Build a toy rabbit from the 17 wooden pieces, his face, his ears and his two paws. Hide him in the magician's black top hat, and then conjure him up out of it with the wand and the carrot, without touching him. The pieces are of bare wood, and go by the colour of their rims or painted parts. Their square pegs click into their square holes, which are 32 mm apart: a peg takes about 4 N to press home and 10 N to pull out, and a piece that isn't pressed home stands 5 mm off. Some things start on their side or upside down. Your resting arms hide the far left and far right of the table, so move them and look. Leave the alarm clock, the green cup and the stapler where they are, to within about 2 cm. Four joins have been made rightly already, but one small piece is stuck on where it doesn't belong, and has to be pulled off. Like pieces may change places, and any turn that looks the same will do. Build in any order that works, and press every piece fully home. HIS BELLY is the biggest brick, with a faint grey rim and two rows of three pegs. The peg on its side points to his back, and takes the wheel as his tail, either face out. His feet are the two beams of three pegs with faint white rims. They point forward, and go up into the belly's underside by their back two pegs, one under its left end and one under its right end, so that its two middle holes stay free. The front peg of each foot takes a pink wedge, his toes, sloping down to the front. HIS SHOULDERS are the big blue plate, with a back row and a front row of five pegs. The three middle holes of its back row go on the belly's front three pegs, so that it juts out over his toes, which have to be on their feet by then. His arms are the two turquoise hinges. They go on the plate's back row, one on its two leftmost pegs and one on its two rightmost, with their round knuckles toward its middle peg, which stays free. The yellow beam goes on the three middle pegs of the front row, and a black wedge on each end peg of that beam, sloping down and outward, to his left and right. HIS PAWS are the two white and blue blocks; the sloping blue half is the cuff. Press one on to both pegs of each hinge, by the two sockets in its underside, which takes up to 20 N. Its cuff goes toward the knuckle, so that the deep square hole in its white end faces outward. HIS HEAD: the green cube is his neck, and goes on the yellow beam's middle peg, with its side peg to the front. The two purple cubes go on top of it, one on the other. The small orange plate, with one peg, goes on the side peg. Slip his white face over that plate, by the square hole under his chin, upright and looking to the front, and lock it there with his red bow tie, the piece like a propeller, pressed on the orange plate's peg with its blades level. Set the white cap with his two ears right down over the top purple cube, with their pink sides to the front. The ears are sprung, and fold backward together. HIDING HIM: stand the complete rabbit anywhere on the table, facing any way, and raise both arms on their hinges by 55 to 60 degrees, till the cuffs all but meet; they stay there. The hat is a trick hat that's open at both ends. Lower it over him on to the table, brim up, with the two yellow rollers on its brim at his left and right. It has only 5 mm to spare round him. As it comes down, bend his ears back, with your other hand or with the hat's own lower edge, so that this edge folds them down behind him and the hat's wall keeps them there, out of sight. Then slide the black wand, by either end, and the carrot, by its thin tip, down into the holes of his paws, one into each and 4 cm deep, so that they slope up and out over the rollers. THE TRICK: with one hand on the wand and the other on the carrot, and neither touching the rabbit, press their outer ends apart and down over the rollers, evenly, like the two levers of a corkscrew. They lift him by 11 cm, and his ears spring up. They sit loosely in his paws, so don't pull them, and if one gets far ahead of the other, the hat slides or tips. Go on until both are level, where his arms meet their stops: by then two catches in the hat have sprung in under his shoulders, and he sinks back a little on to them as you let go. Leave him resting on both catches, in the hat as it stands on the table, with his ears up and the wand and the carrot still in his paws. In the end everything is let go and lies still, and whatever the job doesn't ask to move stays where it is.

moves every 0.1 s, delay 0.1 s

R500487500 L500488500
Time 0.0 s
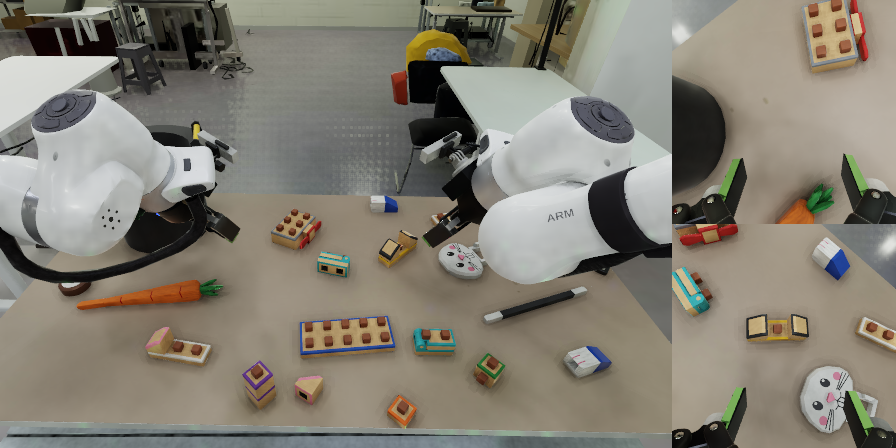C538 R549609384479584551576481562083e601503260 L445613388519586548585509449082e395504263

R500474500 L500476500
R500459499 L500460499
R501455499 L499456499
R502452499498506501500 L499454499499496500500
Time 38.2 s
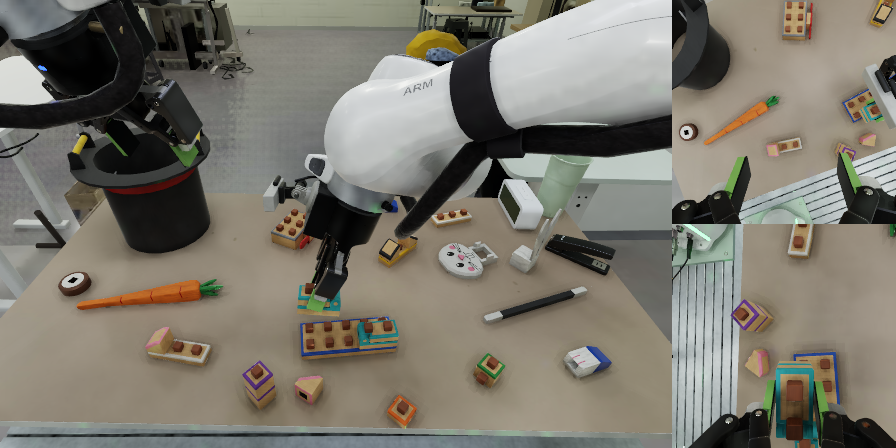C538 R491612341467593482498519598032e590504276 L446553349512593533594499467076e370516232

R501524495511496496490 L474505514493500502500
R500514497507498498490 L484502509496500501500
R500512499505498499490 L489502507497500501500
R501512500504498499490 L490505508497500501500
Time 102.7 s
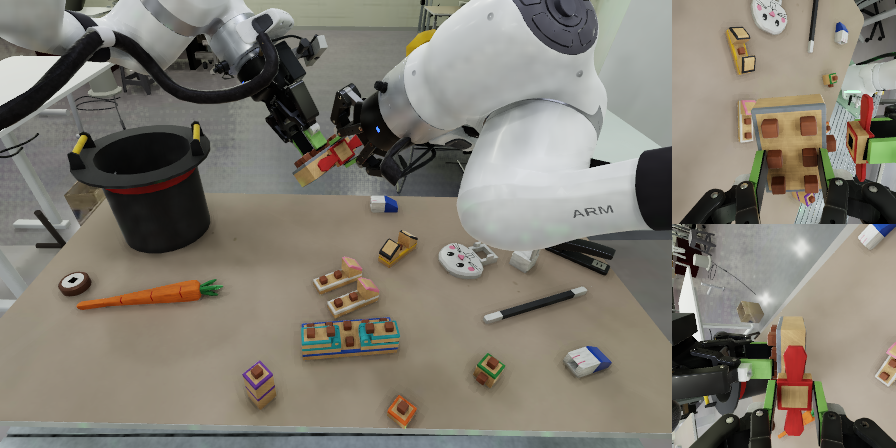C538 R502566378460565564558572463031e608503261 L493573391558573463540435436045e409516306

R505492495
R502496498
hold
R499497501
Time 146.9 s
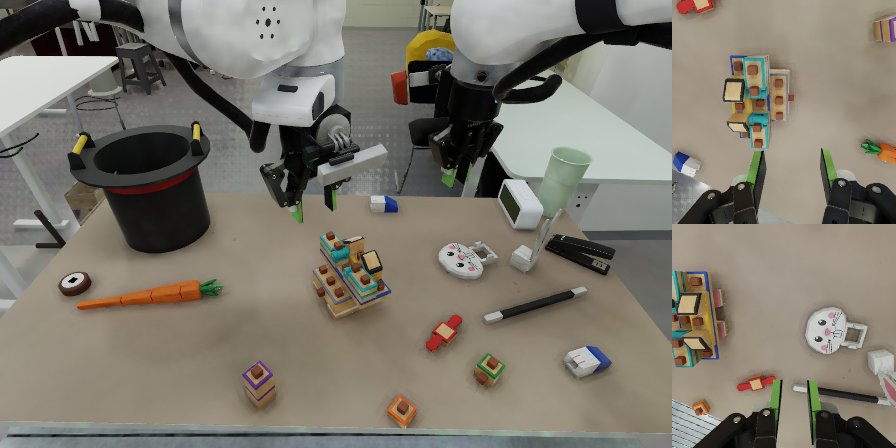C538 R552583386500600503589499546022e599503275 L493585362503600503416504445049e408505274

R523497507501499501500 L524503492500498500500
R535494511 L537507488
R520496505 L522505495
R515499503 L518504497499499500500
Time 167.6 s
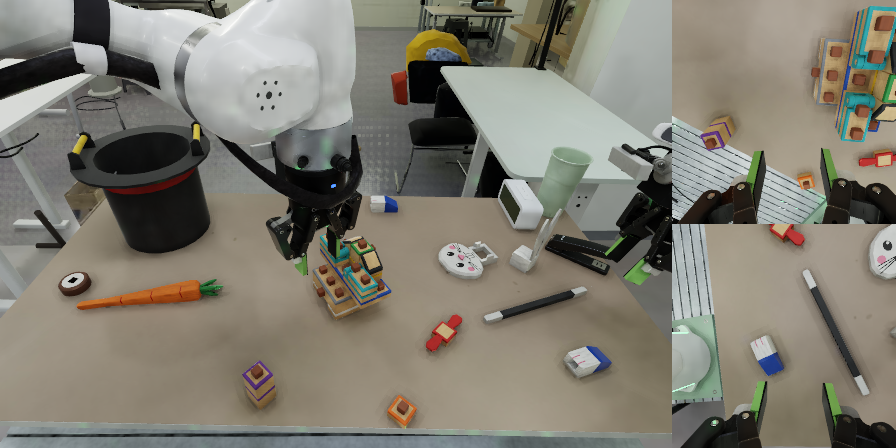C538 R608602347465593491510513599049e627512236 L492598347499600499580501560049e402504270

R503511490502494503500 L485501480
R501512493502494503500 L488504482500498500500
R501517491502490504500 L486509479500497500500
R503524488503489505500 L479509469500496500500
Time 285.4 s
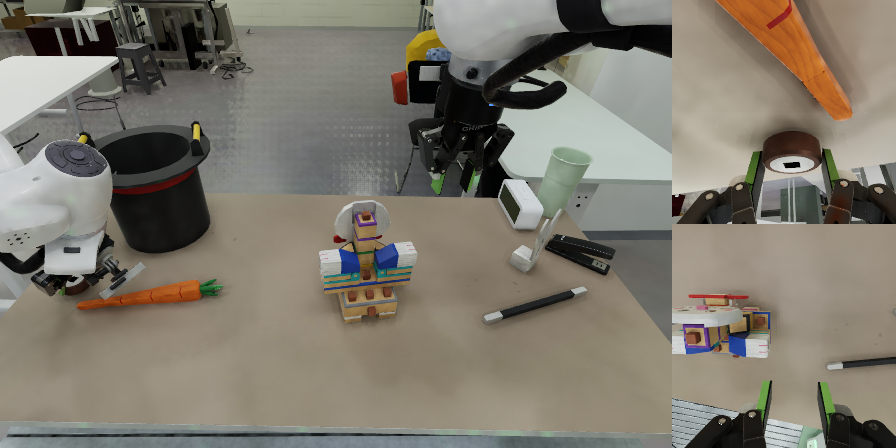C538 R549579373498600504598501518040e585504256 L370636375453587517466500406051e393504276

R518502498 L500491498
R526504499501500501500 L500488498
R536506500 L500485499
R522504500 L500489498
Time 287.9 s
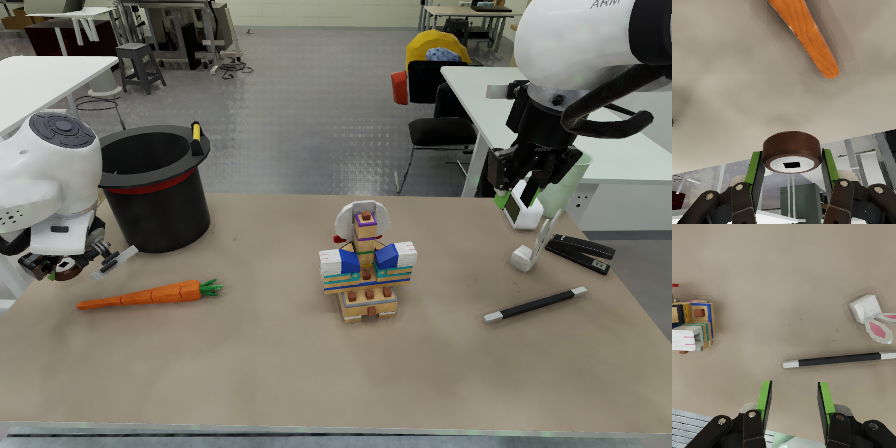C538 R570585372496600507598502520038e586505250 L371626375454587517469502405051e392504266

R471480501499495499462 L533490491511492497490
R470483501498496499472 L530492491510492497490
R474488502499497499481 L524494494509492497490
R472490502499497499491 L524495494508493497490
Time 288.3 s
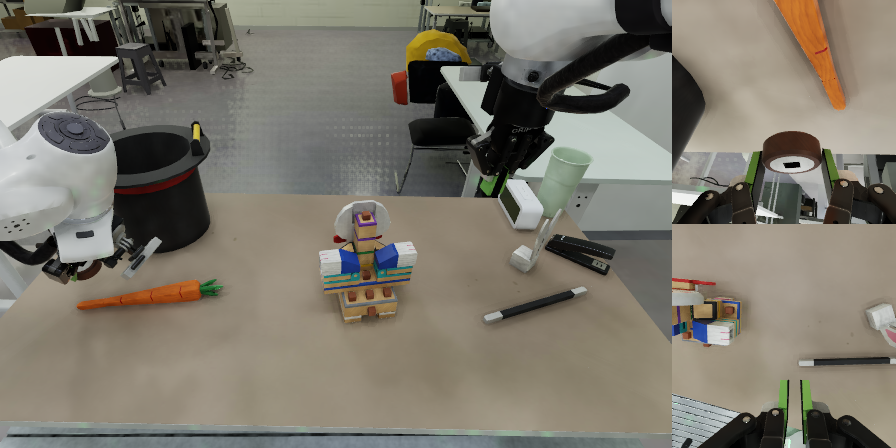C538 R558578373497600506596501527001e587505252 L384622372455586525481519404051e392504258

R468493501499496499500 L526495494509492496490
R466494502498496499500 L527494494509492496490
R467496503499496499500 L527496493509493496490
R467496503499496499500 L527498493509492496490
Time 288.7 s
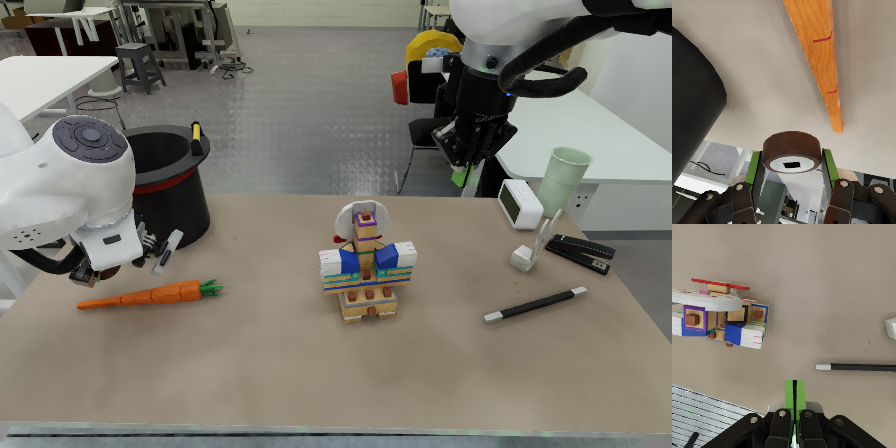C538 R545575373498600504594501533000e587504258 L395620370457585531494532405051e393505253

R466497502499496499500 L527498493509492495490
R466499502498496499500 L528498494508493495490
R466500502498496499500 L527498494509493495490
R467501502499496499500 L527499494509493495490
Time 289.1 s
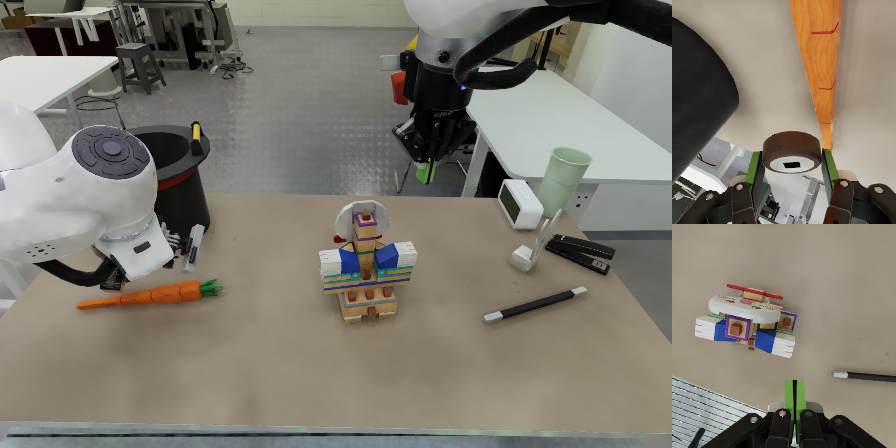C538 R530575374498600502592501539000e587504267 L407619367460583537508544410051e393505249

R468505502499496499500 L527500493509493495490
R468511502499496499500 L528500493508492494490
R469513503499496499500 L527500494508493495490
R478520503500497499500 L528499494509493494490
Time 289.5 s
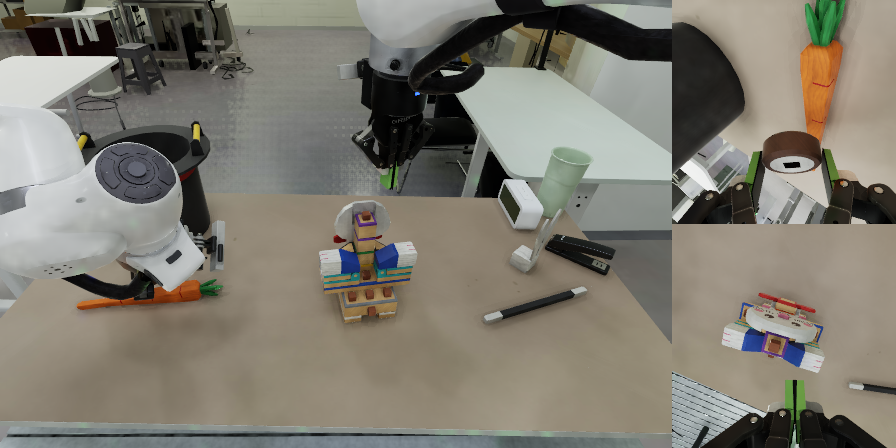C538 R516579374500600500589500546000e588504277 L418619364462582543521553418051e395506247

R487528502499497500500 L529499494510492494490
R491531502 L527500494508493494490
R494516502 L529501493508493494490
R498501501 L532501493509492492490
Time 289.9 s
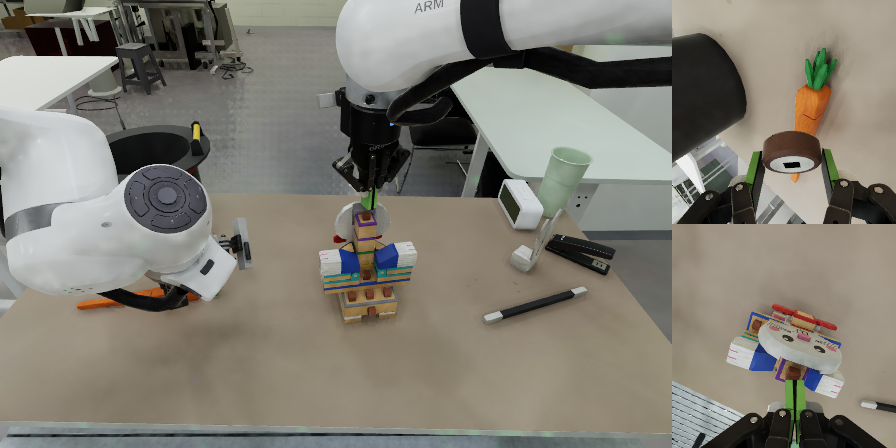C538 R513590375499600499588501548000e588506283 L430619362464579549535561429051e397506246

R499496500 L528501495508494494490
L526501495507493494490
L529501496509492492490e505498508
L528501495507494494490
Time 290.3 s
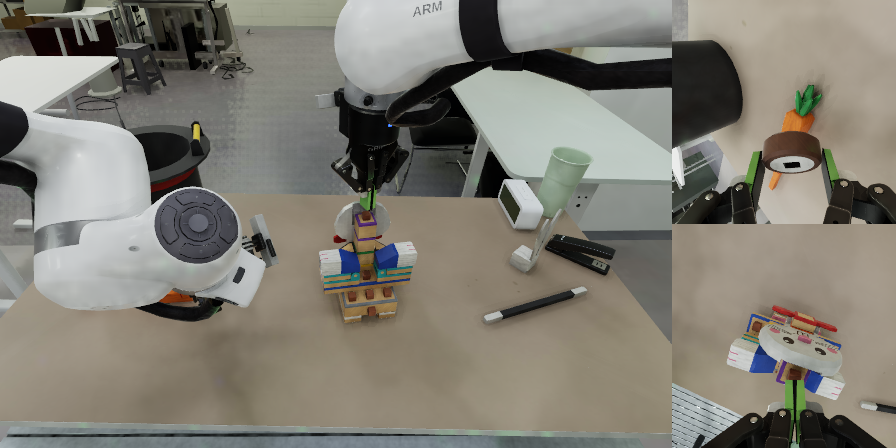C538 R513589374500600499588501548000e588506283 L442619359467576555550564441051e399506246

L526502494507494494490
L530501495509492491490
L528501495508495493490
L526502496507495493490
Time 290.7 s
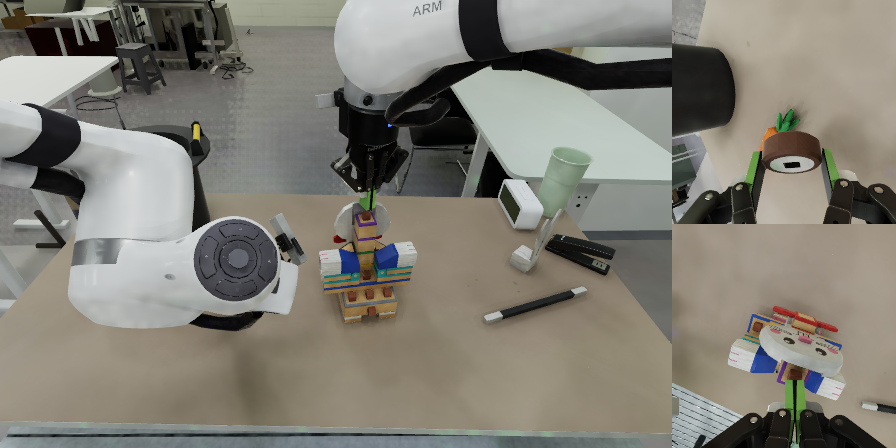C538 R512589375499600499588501548000e588506284 L454619356469573561561564453051e402506249

L529501497508492490490
L528502496507495493490
L527502495507495494490
L529502496509493490490
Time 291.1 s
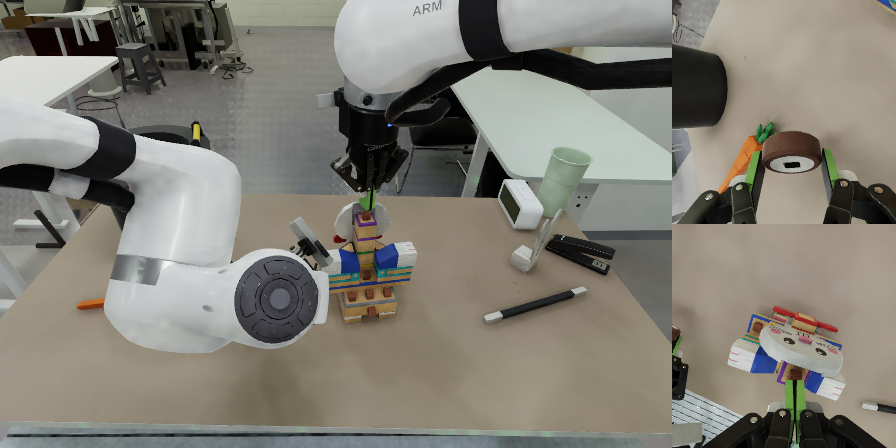C538 R512589375499600499588501548000e588506284 L464620354472571565572560466051e406505252

L527502496507495492490
L526503496507495492490
L530503497508493490490
L528503496507495492490
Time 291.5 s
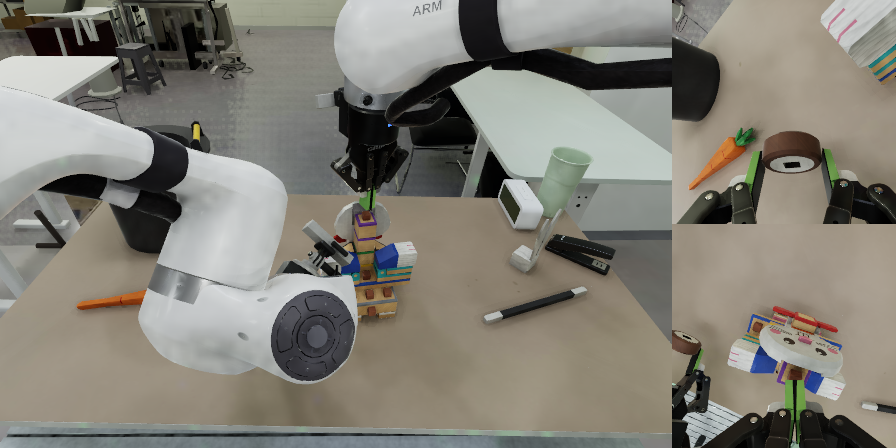C538 R512589375499600499588501548000e588506284 L476621352476566571583552479051e409505257

L528504495506495492490
L529503497508494489490
L528503495507495492490
L527505495506495491490
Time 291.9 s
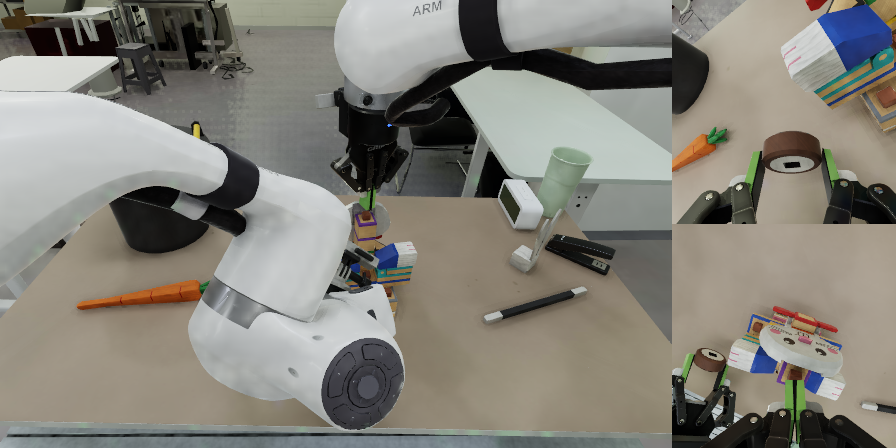C538 R512589375499600499588501548000e588506284 L488622348478562575590543491051e414506268

L530505496507494488490
L527506496507496491490
L526508495506496492490
L530509496507495488490
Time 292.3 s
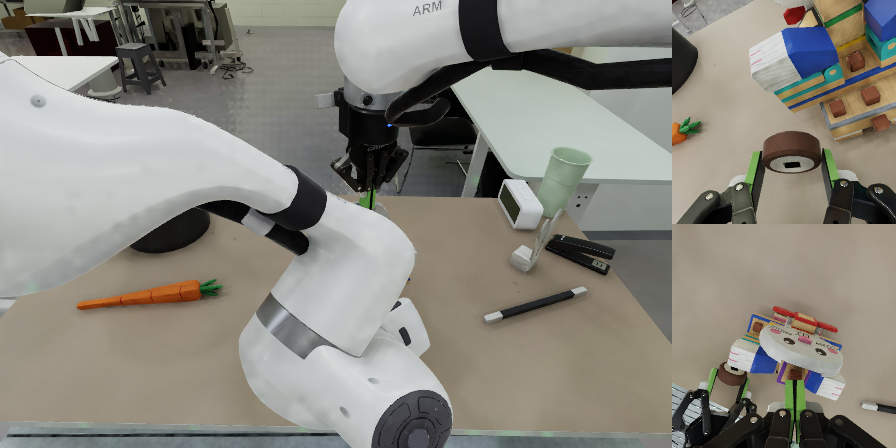C538 R512589375499600499588501548000e588506284 L498624347481559578595530501051e419509281

L527508495506496491490
L524510496506496492490
L523508499506496490490
L524509497505498491490
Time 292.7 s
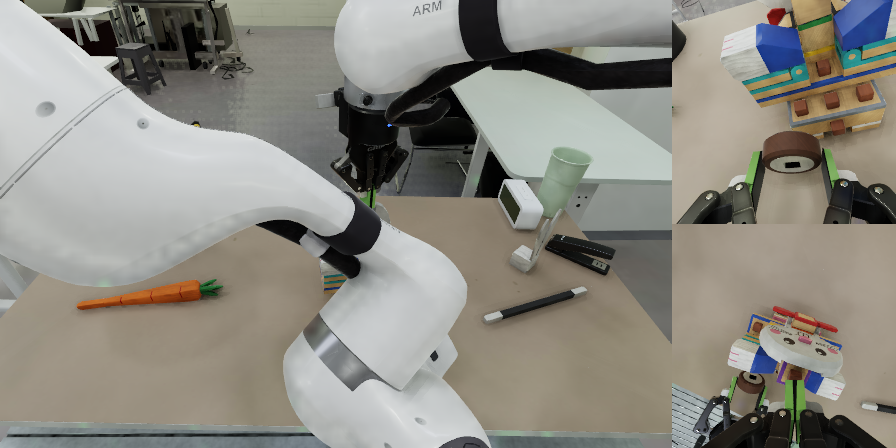C538 R512589375499600499588501548000e588506284 L509628345484554582598515509051e426513291

L516507498503498494490
L511505506503498495490
L509506508503499496490
L508508507502499497490
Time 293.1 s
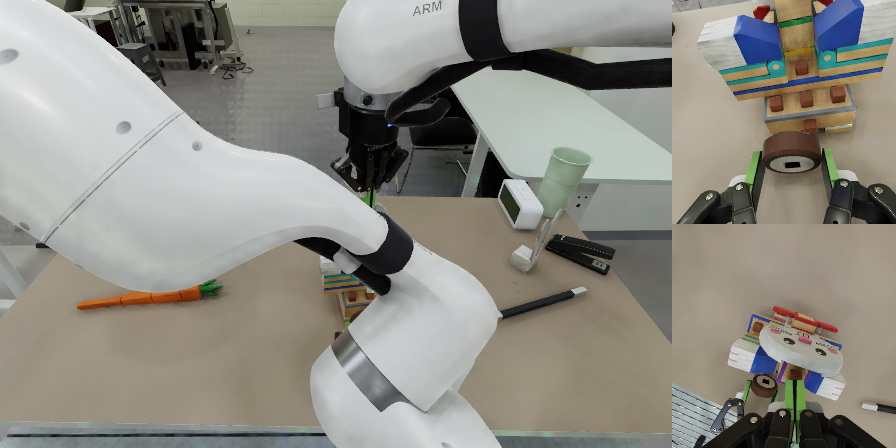C538 R512589375499600499588501548000e588506284 L514630345486552584599507513051e430517296

L507505506502499497490
L507503506502499497490
L506505504502500497490
L506505505502499497490
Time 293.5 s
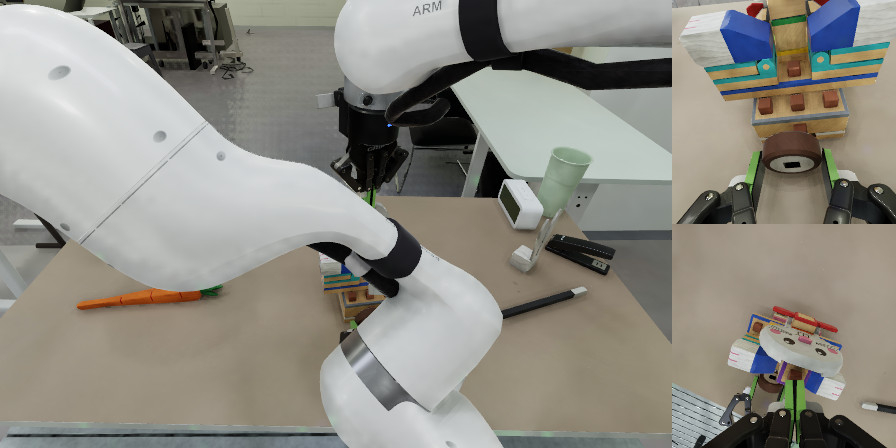C538 R512589375499600499588501548000e588506284 L516632347486551585599503514051e433520298

L507504505502499497490
L505503503
L503503501
hold
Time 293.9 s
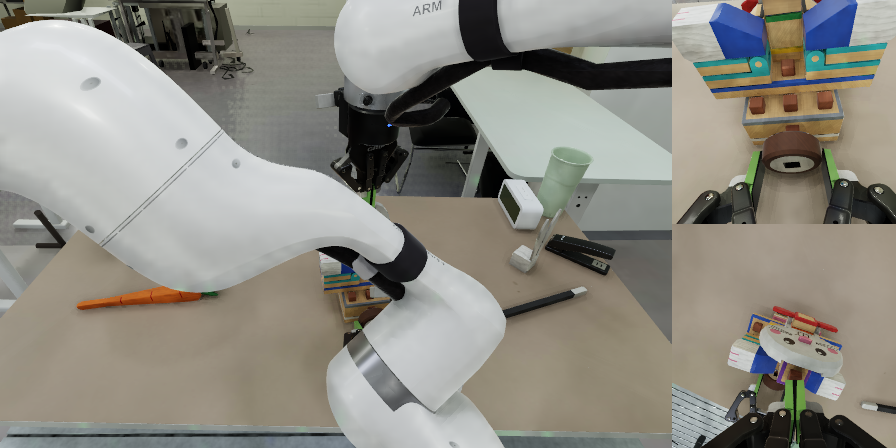C538 R512589375499600499588501548000e588506284 L517633348487550585599500515051e434521300

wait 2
R500503500 L502501501
R500506500 L502501501
R500508500
R500508500
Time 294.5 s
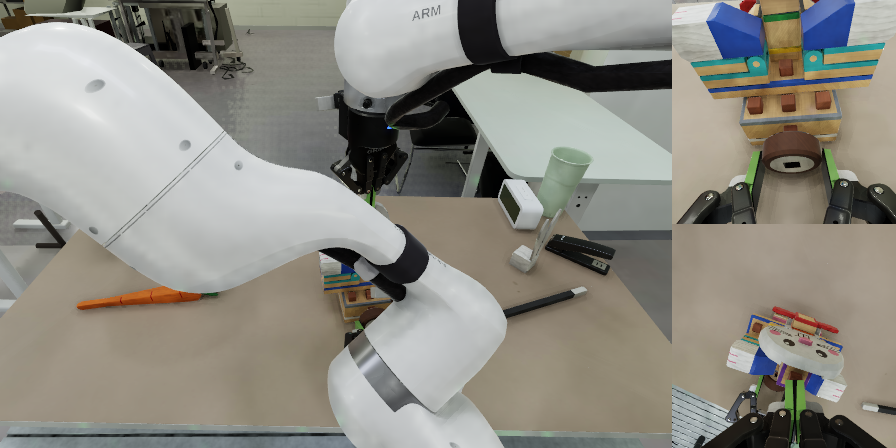C538 R512591375499600499588501548000e588506284 L518633349487550586599500515051e434521300

R501507499499499499500
R502507498 L500500501
R503508497498500499500
R504510496 L500500502
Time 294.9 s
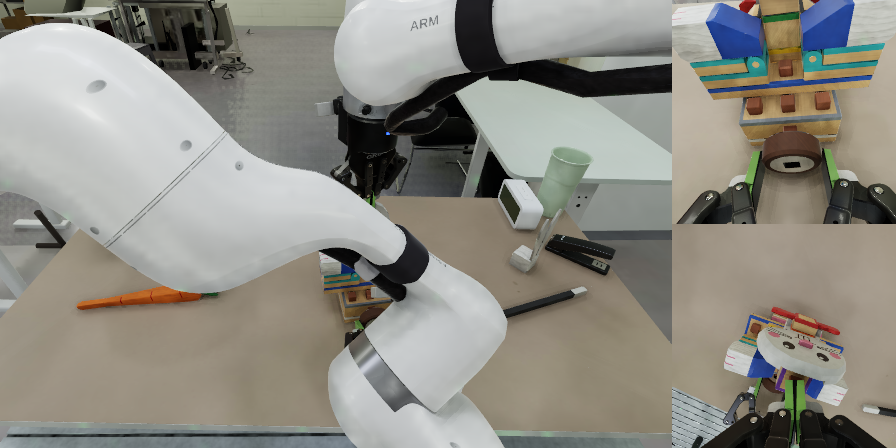C538 R512592375500600499587501548000e589506285 L518633349487550586599500515051e434521300

R504513495497500499500
R504513495
R504513495 L500500501
R504513495 L500500502
R504513495 L500500503
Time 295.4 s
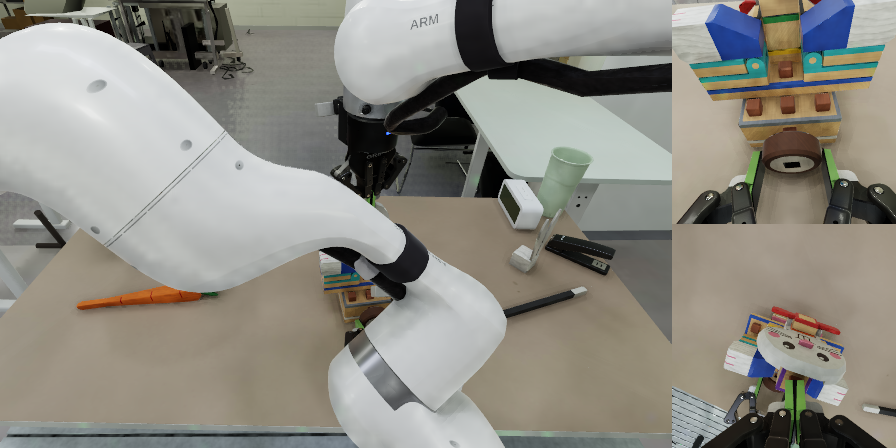C538 R512592375500600498588501548000e589506285 L518633349487550586599500515051e434521300

R504513495 L499500503
R504513495 L499500502
R504513495 L499500502
R504513495 L499500503
R504513495 L499500504
R504513495 L499500504
R504513495 L499499504
R504513495 L499499504
R504513495 L499499504
R504513495 L499499504
R504513495 L499499504
R504513495 L499499504
R504513495 L499499504
R504513495 L499499504
R504513495 L499499504
R504513495 L499499504
R504513495 L499499504
R504513495 L499499504
R504513495 L500499502
R504513495 L500500501
R504513495 L501500499
R504513495 L501500498
R504513495 L501499498
R504513495 L500499498500500502490
R504513495
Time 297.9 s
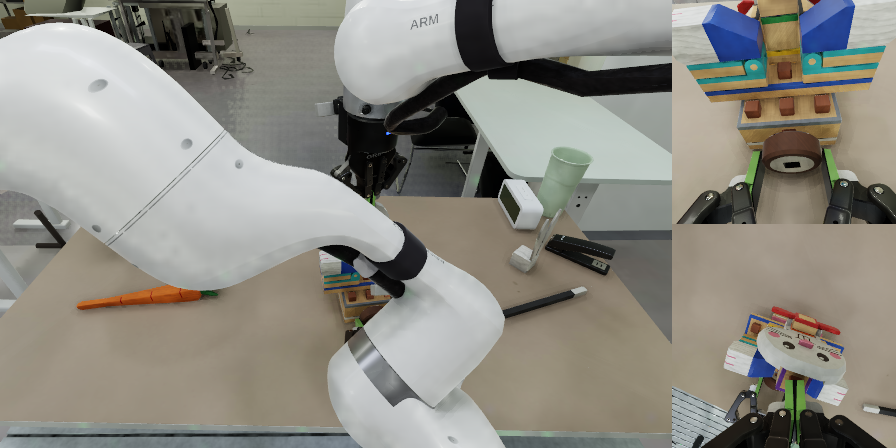C538 R512592375500600498588501548000e589506285 L518633350487550586599501515051e434521300

R504513495 L499500499
R504513495 L499500500
R504513495 L499500501
R504513495
R504513495 L499500502
R504513495 L499500503
R504513495 L499500504
R504513495 L499500504
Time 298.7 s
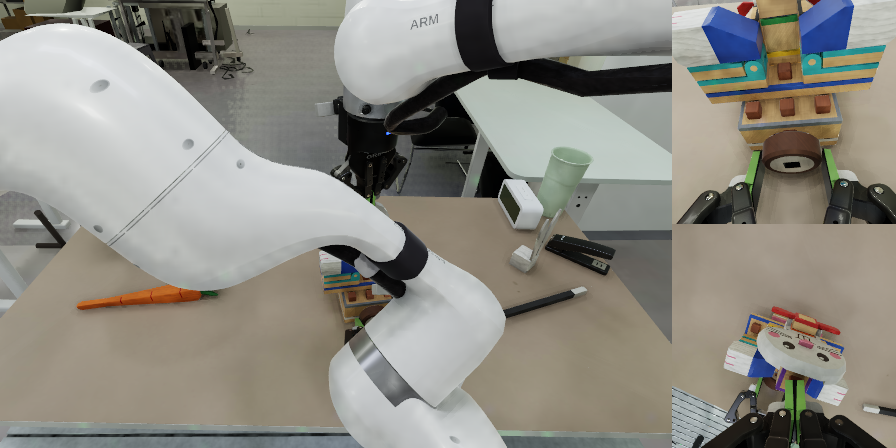C538 R512592375500600498588501548000e589506285 L517633350486550586599502515051e434522300

R504513495 L500499503
R504513495 L500499503
R504513495 L500499503
R504513495 L500499503
R504513495 L500499503
R504513495 L500499503
R504513495 L500499503
R504513495 L500499503
R504513495 L500499503
R504513495 L500499503
R504513495 L500499503
R504513495 L500499503
R504513495 L500500502
R504513495 L501500500
R504513495 L501500499
R504513495 L501500498
R504513495 L501499497
R504513495 L501499496
R504513495 L501499497
R504513495 L501499498
R504513495 L500500500
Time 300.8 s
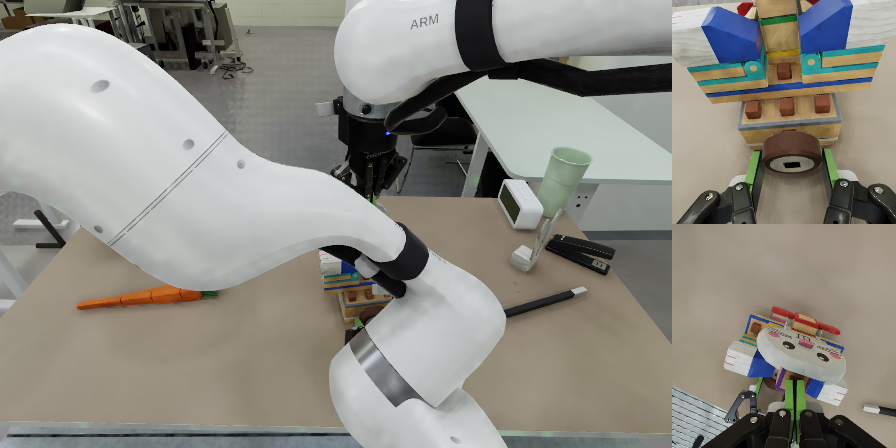C538 R512592375500600498588501548000e589506285 L518633350486550586599501515051e435522300

R504513495 L499500500
R504513495 L499500501
R504513495 L499500502
R504513495 L499500503
R504513495 L498500504
R504513495 L498500504
R504513495 L498500504
R504513495 L498499504
R504513495 L498499504
R504513495 L498499504
R504513495 L498499504
R504513495 L498499504
R504513495 L498499504
R504513495 L498499504
R504513495 L498499504
R504513495 L498499504
R504513495 L498499504
R504513495 L498499504
R504513495 L499500502
R504513495 L501500501
R504513495 L501500499
R504513495 L501500497
R504513495 L501500495
R504513495 L501500494
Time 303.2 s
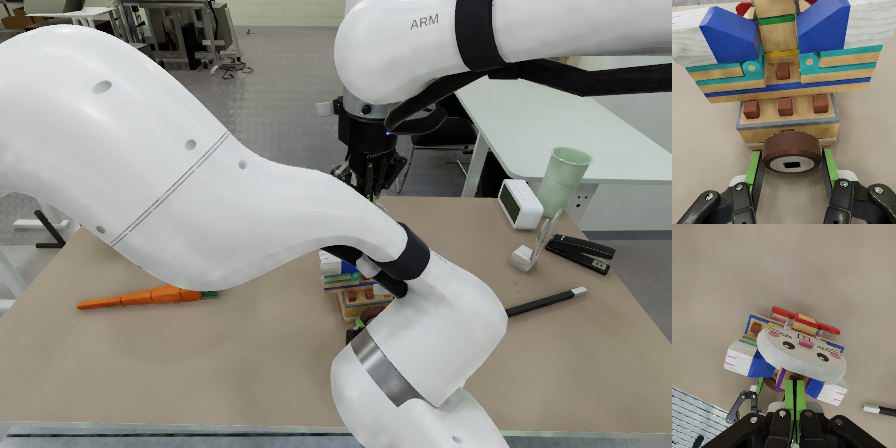C538 R512592375500600498588501548000e589506285 L518633350487550586599501515051e435522300

R504513495 L500500496
R504513495 L500500498
R504513495
R504513495
R504513495
R504513495
R504513495
R504513495
R504513495
R504513495
R504513495
R504513495
R504513495
R504513495 L499499500
R504513495 L498498500500499501490
R504513495 L498498501
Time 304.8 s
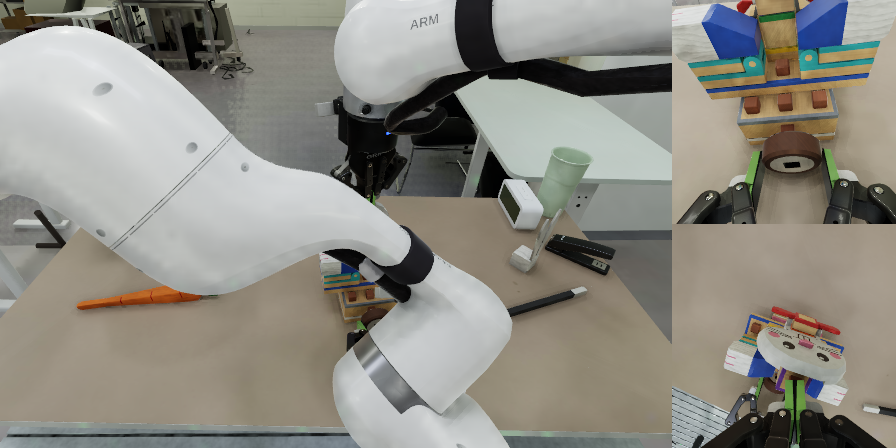C538 R512592375500600498588501548000e589506285 L518633349485550586599502516051e435522300

R504513495
R504513495 L500500502
R504513495 L499500502
R504513495 L499500503
R504513495 L499500503
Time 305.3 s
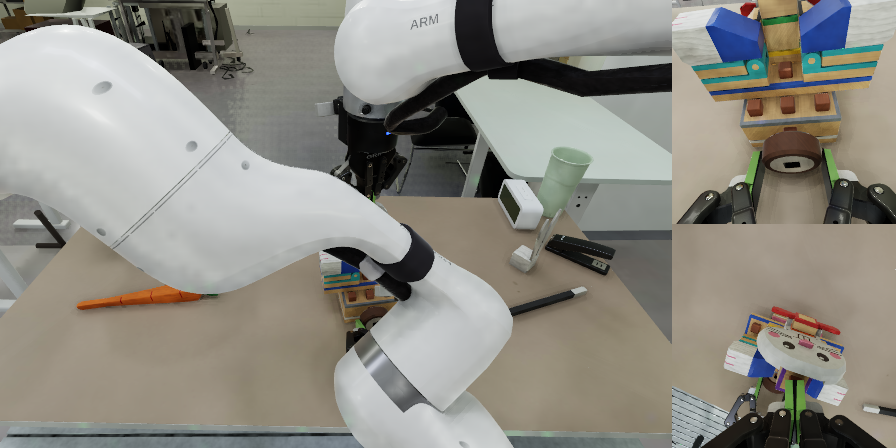C538 R512592375500600498588501548000e589506285 L518633349485550585599502516051e435522300

R504513495 L500500503
R504513495 L500500503
R504513495 L500500503
R504513495 L500500504
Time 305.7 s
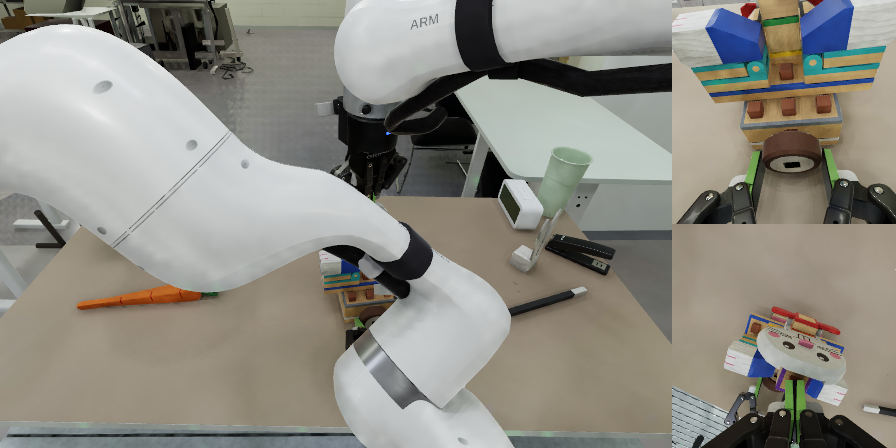C538 R512592375500600498588501548000e589506285 L517633350484550585599503516051e435522300

R504513495 L500500504
R504513495 L500500504
R504513495 L500499504
R504513495 L500499504
